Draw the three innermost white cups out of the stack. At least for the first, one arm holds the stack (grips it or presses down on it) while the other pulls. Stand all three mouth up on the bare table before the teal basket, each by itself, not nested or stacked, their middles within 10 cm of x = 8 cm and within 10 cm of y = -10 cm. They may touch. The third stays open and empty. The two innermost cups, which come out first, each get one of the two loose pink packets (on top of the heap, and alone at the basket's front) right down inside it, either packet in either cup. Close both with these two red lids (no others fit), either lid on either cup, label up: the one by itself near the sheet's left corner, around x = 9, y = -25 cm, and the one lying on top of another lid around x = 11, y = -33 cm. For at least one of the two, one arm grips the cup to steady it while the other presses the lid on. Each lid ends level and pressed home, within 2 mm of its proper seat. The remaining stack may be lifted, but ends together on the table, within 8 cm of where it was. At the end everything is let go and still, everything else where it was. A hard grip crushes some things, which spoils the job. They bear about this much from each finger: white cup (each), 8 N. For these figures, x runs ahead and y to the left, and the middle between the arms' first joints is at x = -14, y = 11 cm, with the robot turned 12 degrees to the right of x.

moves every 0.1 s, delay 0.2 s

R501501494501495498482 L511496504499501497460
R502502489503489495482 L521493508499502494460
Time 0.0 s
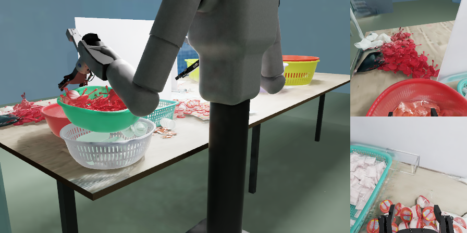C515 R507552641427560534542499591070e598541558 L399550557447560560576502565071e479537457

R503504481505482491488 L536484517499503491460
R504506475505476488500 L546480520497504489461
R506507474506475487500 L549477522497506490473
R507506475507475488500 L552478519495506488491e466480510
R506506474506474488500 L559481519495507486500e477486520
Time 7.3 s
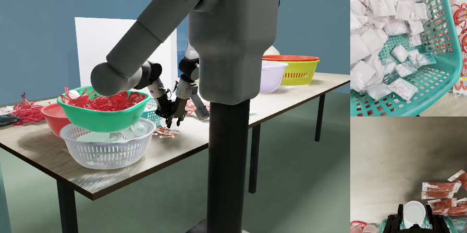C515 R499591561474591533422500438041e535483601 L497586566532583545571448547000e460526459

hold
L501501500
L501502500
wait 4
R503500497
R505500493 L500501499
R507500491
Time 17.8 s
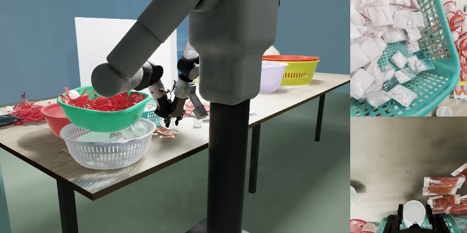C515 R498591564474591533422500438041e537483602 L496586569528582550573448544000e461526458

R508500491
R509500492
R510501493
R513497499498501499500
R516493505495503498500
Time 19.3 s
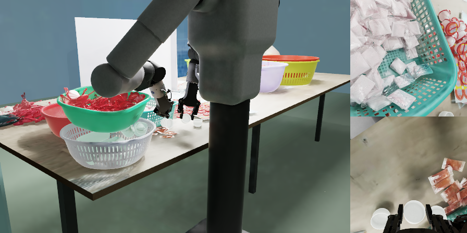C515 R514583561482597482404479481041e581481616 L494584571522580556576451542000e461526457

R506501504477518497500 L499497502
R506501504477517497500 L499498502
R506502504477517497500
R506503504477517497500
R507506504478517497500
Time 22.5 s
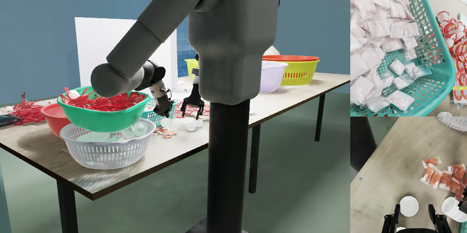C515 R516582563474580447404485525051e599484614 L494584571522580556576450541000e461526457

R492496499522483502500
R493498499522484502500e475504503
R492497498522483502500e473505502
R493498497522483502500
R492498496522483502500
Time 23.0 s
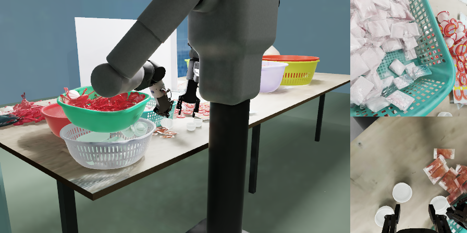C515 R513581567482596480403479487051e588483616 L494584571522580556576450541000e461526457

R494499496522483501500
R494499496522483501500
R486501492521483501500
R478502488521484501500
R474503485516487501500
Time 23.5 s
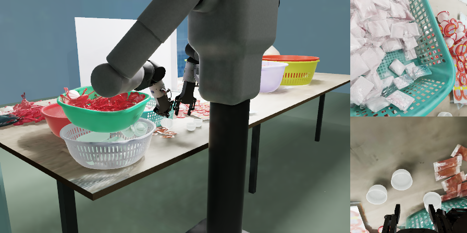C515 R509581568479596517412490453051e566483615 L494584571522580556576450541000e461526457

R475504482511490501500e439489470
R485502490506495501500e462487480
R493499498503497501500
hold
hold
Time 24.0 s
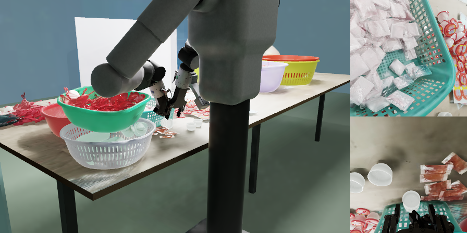C515 R499581562473591533422500438051e541480605 L494584571522580556576450541000e461526457

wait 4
R498508504500498500500 L501502501500498500500
R497514507500497500500 L501503501500497500500
R499515509500498499500 L503505500500497500500
R501509506e497496499 L502504500
R500507505500499499500e496495498 L502504498
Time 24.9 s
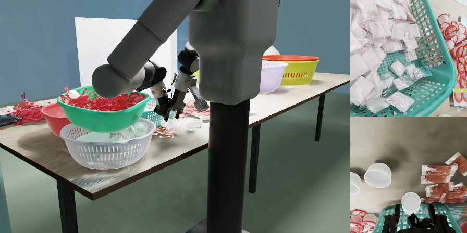C515 R498585564472590532424500435051e541481605 L494584572520579557575450543000e462527457

R497506505 L501504498
R498507504501499500500 L501504498
R500507502 L501503498
R501505500 L501502499
R500505500 L501502499
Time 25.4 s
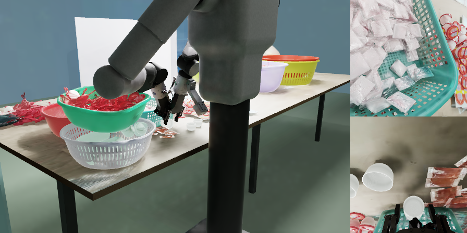C515 R497588566472590532425500434051e540481604 L494585572519579558575450544000e462527457

R499506501 L501502499
R499506501
R500504500
R500502499499499500495
R501501499499499500495
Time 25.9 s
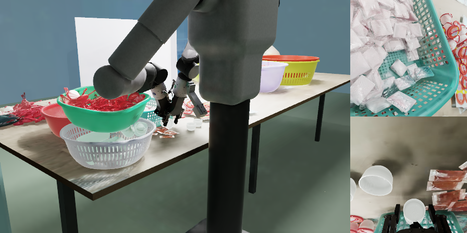C515 R496591567472590532425500434051e540482604 L494585572520579558575450544000e462527457

R501501501500500500495
R501501500500500500495
R501501500500500500495
R501500500500500500495
R501500500500500500495
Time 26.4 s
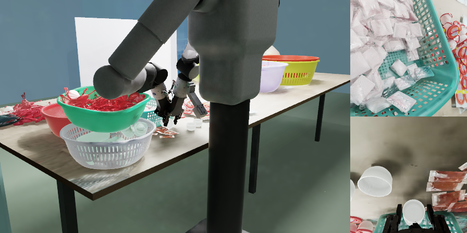C515 R496591567472591532425500434044e540482604 L494585572520579558575450544000e462527457

hold
hold
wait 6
R503500497
R506500493 L500499500
R508500491
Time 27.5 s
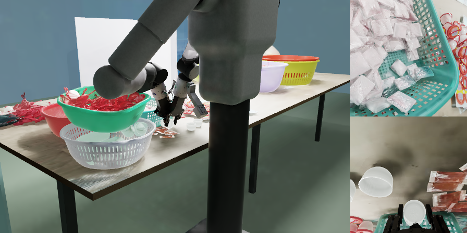C515 R497591567472590532425500434040e540482604 L494585572520579558575450544000e462527457

R507500490
R507500491
R508500491
R511497498498501499500
R513493504495503499500
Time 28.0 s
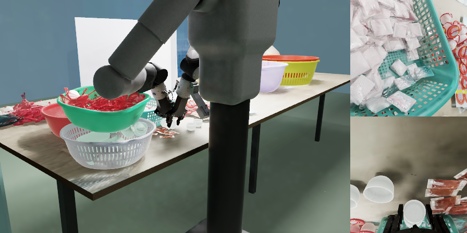C515 R500591563471590532425500434040e542482605 L494585572520579557575450544000e462527457

R518487514492506499500 L500497499
R522482519490508499500 L501494499
R519485521485512498500 L505483495504502504500
R513489519481515498500 L508473491508505507500
R508493522479518499500e573500514 L515471480513509511540
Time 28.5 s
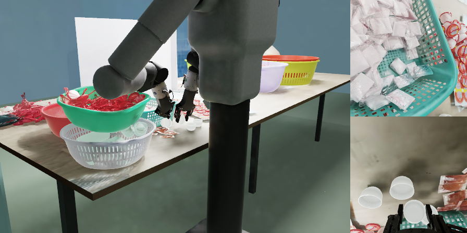C515 R509586566477595520419493441040e555479612 L495584571519579558576451543000e462527455

R506496522478518498500e568503506 L517472471518512515540
R507498523477519497500 L520483462519514515540
R506498523477519498500 L518493458518514515526
R507499524478519498500 L518499455516514515514
R507499524478519497500 L518499455517514515505
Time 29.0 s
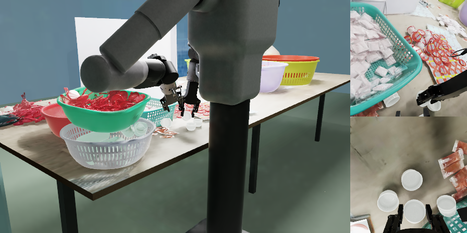C515 R515583575482597481405478477040e587478617 L502570557513560579594467510052e460517436

R507499524478519497500 L517499455517513515500
R507500524478518498500 L517501455516513515500
R508501523478518497500 L513501464512511511500
R508501523478518496500 L509503473508508508500
R507505519478518497500 L503501487505504504500e505495492
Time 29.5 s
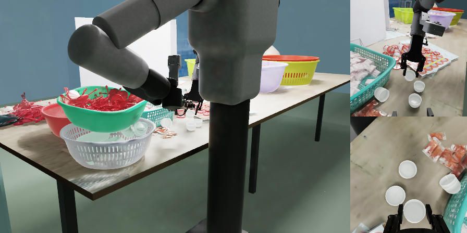C515 R519582583476584451403481514040e598479615 L510568539519539590598494482057e460505420

R506510516478517497500e496520498 L500502495e504499495
R505516508482513497500
R502520503486511498500
R501515499492506498500 L499498501
R501510500 L499498501
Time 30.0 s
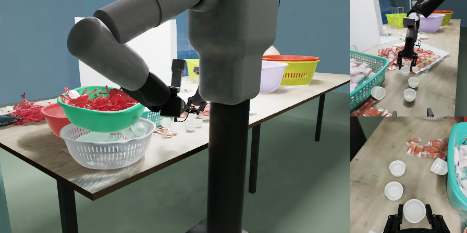C515 R521585590462562431412497546040e597486614 L511569534522535591597499477057e461502417

R498503500
R498500500
R498499500500500501512
R498499500500500501512
R499499500500500501509
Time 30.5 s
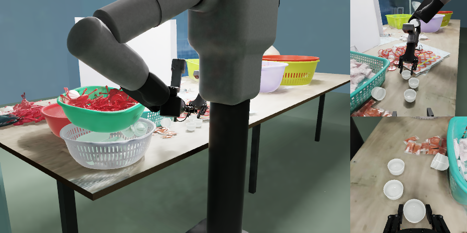C515 R521589590461560430413501549042e594489614 L511568534522534591597500476057e461502417

hold
hold
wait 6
R500491500501502498500
R499482500501504497500
R494474501504511494500
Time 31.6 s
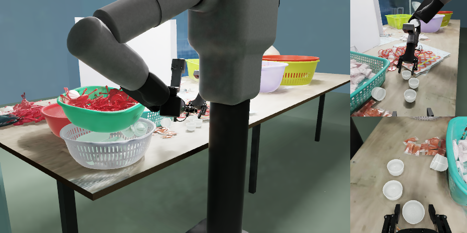C515 R521588590460560430413500550052e596488614 L511568534522534591597500476057e461502417

R491471502507519489500
R489468500508522488500
R488469500509522488500
R485472498509523487495
R482476498509523487495
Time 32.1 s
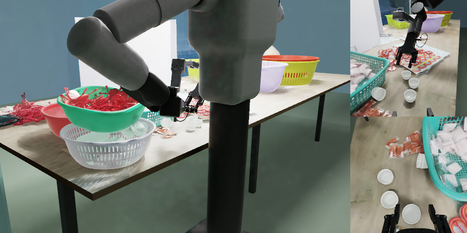C515 R519577591456575451433509574052e609479611 L511568534522534591597500476057e461502417

R475481495506523489495
R468486494504525490495
R464493493503524490495
R462497491503523490495e453521513
R462500491503524489495e446526510
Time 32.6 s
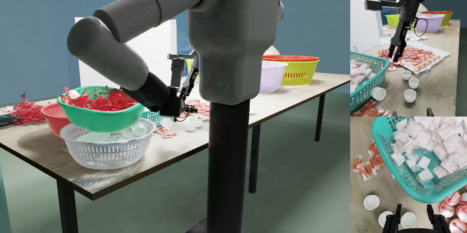C515 R507569592459590482480510597045e607477612 L511568534522534591597500476057e461502417

R462502489502526489500
R462504491502527488500e431518503
R462504492503528488500e427514497
R469508493501527492500
R477512495500526496500
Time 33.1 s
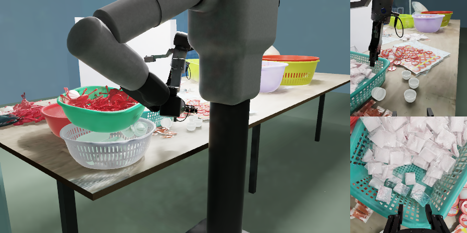C515 R490570590475597504530504595040e581486616 L511568534522534591597500476057e461502417

R488520499499528497500
R493523498498528497500
R497520498498522498500
R497515498499516499500
R499508498499508499500
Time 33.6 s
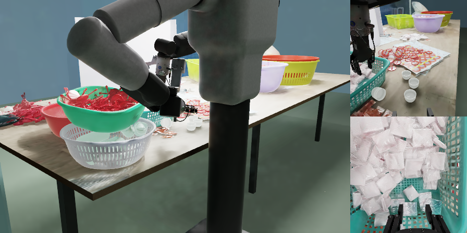C515 R481577591487598513574500568040e562493612 L511568534522534591597500476057e461502417

R499503497
R499500498
R499500498
R499501498
R499501498
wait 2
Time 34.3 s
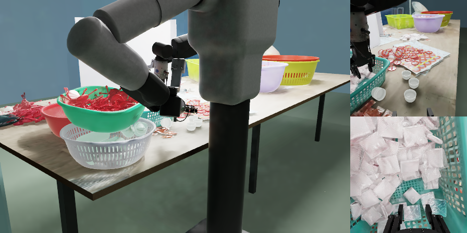C515 R481580590489598514580500560040e560497610 L511568534522534591597500476057e461502417

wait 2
R498509502496503497500
R497516503493506495500
R495516505494506495500
R498511501496504497500
R499510499
R500510500
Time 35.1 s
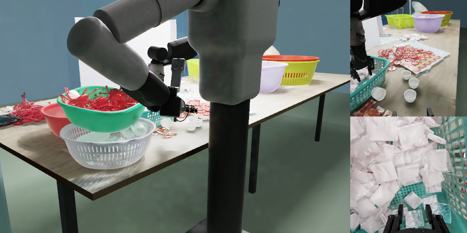C515 R480586591496600506584500554040e558501607 L511568534522534591597500476057e461502417

R500509501
R501508501e502510496
R501507501e502511495
R501506499
R500506501
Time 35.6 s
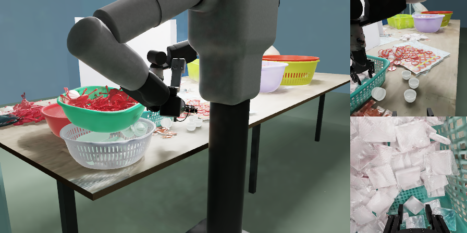C515 R479589591496600506584500554040e557504606 L511568534522534591597500476057e461502417

R500506502
R501504501
R501502501
hold
hold
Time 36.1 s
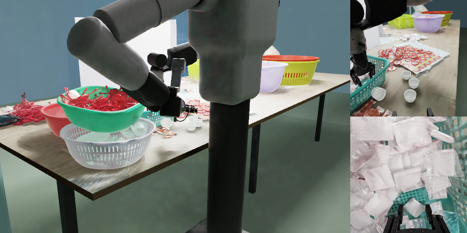C515 R479592591496600505584500554040e558506605 L511568534522534591597500476057e461502417

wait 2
R500501500
R500502500
R500503500
R500503500
R499502499
R498501498
R498502499e500507496
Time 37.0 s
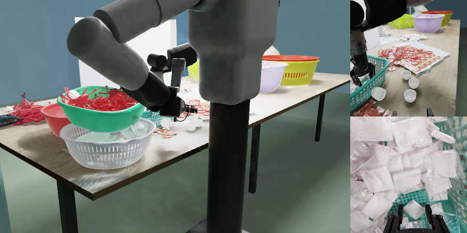C515 R479593591496600506584500554040e558507604 L511568534522534591597500476057e461502417

R499503500e501508496
R500503498
hold
R499499500500500500495
R499499501500500500495
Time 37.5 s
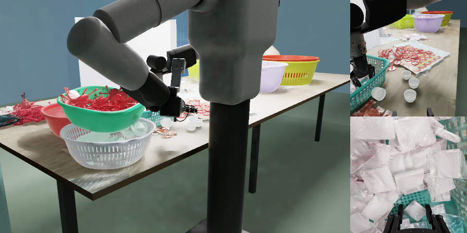C515 R479594591496600506584500554040e557508603 L511568534522534591597500476057e461502417

R499499501500500500495
R499499501500500500495
R499499500500500500495
R500499500500500500495
R500499500500500500495
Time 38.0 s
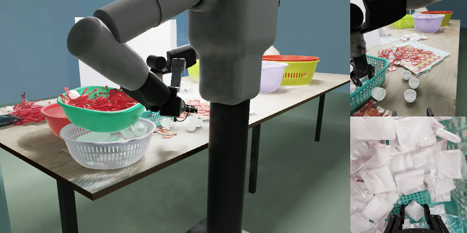C515 R479594591497600506584500554033e557508603 L511568534522534591597500476057e461502417

R500499500500500500495
R500500500500500500495
R500500500500500500495
R500500500500500500508
hold
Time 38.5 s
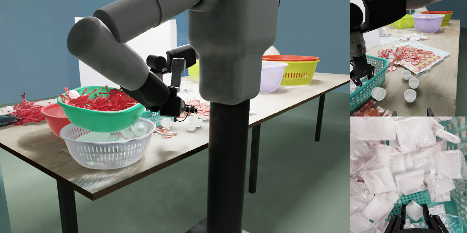C515 R479594591497600506584500554030e557508603 L511568534522534591597500476057e461502417

hold
hold
R500495500
R500491499
R502482500500497501500
R504475499500493501500
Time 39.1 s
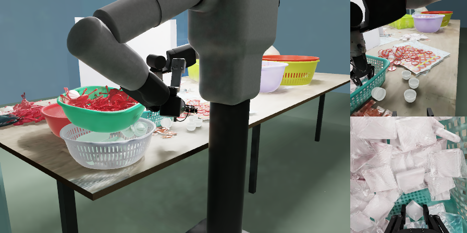C515 R479593591497600506584500554030e557507604 L511568534522534591597500476057e461502417

R507467498500483500500
R509462496500475500500
R512461497501473501500
R515464498502472501500
R525474496501472500500
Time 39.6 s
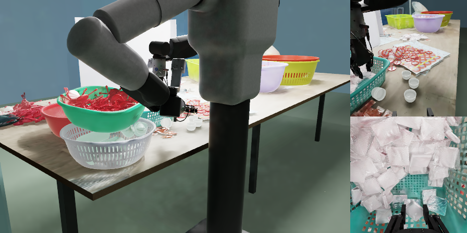C515 R482578588495600503565501576030e562501609 L511568534522534591597500476057e461502417

R533482494500473499500
R542492493500473499500
R547498494501473500500
R551504491501475499500e542488505
R551506489500477499500e542488502
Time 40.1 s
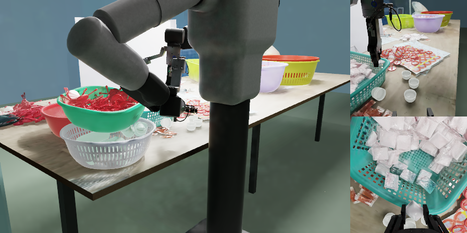C515 R500567584492600501512500599030e578493614 L511568534522534591597500476057e461502417

R553510487500483499500
R555515483500490499500
R545514483499493498500
R534511486499495498500e522491497
R517506493e510491500
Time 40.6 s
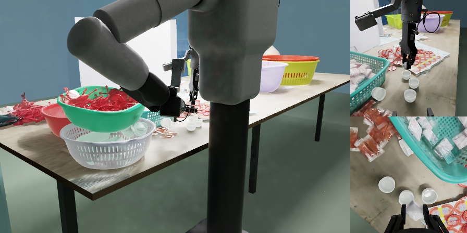C515 R524572577493600500483499599030e596490613 L511568534522534591597500476057e461502417

R507502499
hold
hold
hold
hold
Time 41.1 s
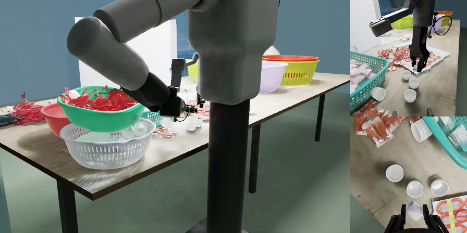C515 R528574575493600499481499598030e600489612 L511568534522534591597500476057e461502417

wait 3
R497511500500500500490
R494520500
R496520497
R496516497e487500503
R496514498e487496504
R496511501
R496509500
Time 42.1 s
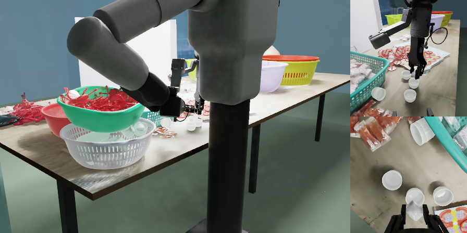C515 R526582575493600499482500598029e596491613 L511568534522534591597500476057e461502417

R497508499
R499506499e492494503
R500505498e491492504
R499504501
R499506500
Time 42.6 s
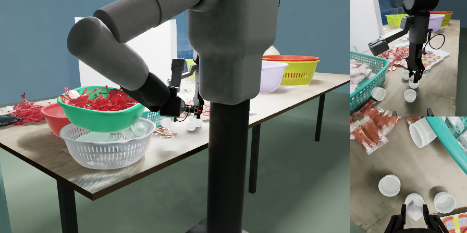C515 R525586576493600500482499598029e593490614 L511568534522534591597500476057e461502417

R499506499
R500504498499500500514e494496502
R500502498499500500513e495495502
R499499502501500500510
hold
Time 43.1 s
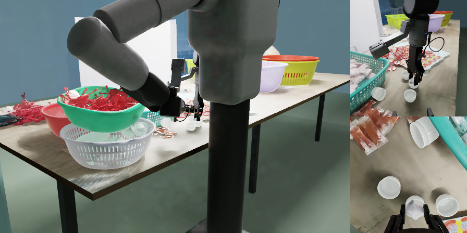C515 R525588575493600499482500598040e591489614 L511568534522534591597500476057e461502417

hold
R499500498
hold
hold
hold
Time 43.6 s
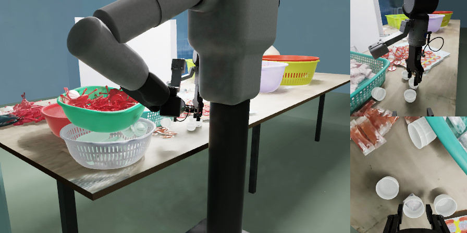C515 R525588576493600499482499598041e591488615 L511568534522534591597500476057e461502417

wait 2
R500492500
R500483500
R491464505500504505500
R483450510499508509500
R466459520499513512500
R452474527500518513500
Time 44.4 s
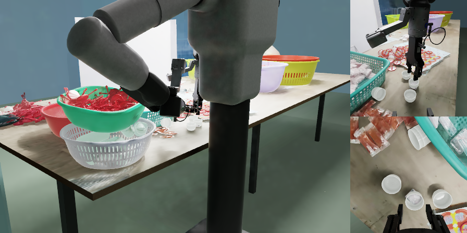C515 R523578575490600498486501599041e593485615 L511568534522534591597500476057e461502417

R445489532500520512500
R441496532499519511500
R440499532498520511500
R440500531498520511500
R451503526498521511500
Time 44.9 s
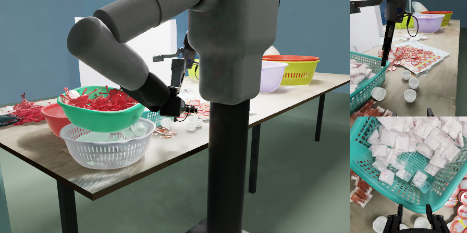C515 R494568591467594504523504597041e589484616 L511568534522534591597500476057e461502417

R461505521498522511500
R478508511497523511500
R489509504497524511500e502525493
R497512499496523510500e504528492
R498513497496523511500
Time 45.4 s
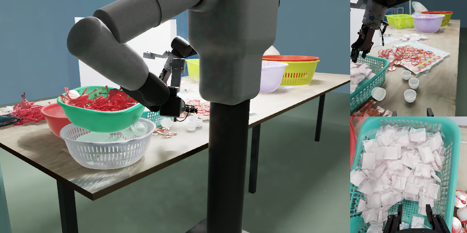C515 R476569602453586518556514582041e581491615 L511568534522534591597500476057e461502417

R500511497497519509500
R500508495497513506500
R499504497499506503500
R499501498
hold
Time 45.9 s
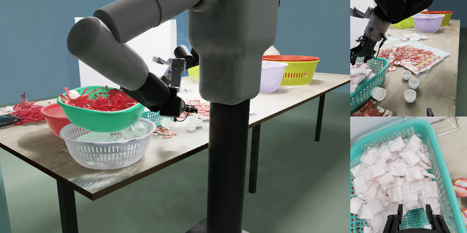C515 R475574602448579531577528557041e581501611 L511568534522534591597500476057e461502417

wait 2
R494508501
R490514501
R490515500500501501500
R495510500
R497509501
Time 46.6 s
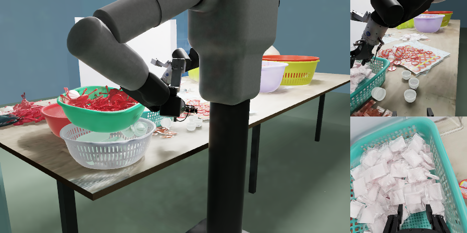C515 R472577602447578532577529557041e579503610 L511568534522534591597500476057e461502417

R496509503
R496509502
R497507501
R497506501
R498506501
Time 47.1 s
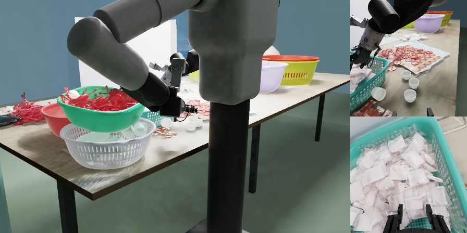C515 R469580603447578532577530556041e576505609 L511568534522534591597500476057e461502417

R499506501
R498507501
R499505501
R500503500
hold
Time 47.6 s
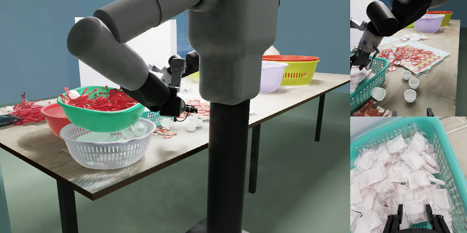C515 R468582604447578532577530556041e575506609 L511568534522534591597500476057e461502417

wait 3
R500502500
R498503501
R498504501
R498504501
R499503501
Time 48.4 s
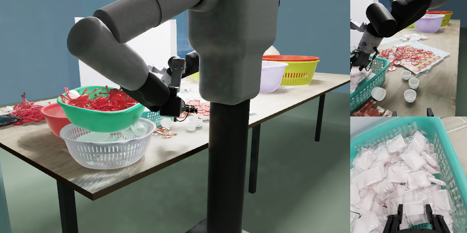C515 R468583604447578532577529557041e575506609 L511568534522534591597500476057e461502417

hold
R500500500500500500495
R500500500500500500495
R500500500500500500495
R500500500500500500495
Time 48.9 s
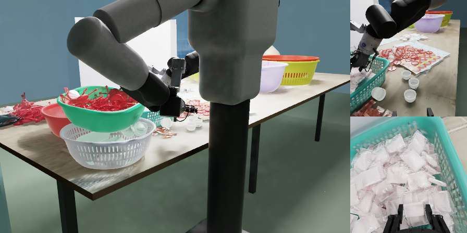C515 R467584605447578532577529557038e574506609 L511568534522534591597500476057e461502417

R500500500500500500495
R500500500500500500495
R500500500500500500495
R500500500500500500495
R500500500500500500495
